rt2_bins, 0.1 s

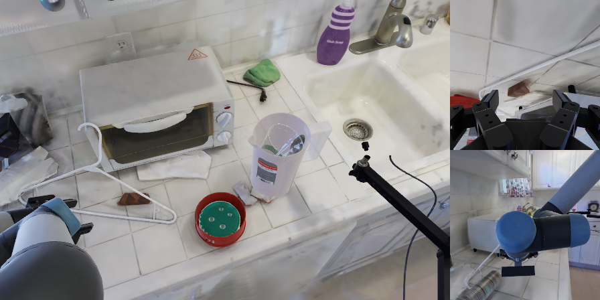R 588 205 67, 27 -72 -64, 93 36 -1, 72. Camera 150 3 812, 54 -20 -81, -34 -94 0

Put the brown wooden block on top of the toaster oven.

0 130 117 125 128 128 123 39
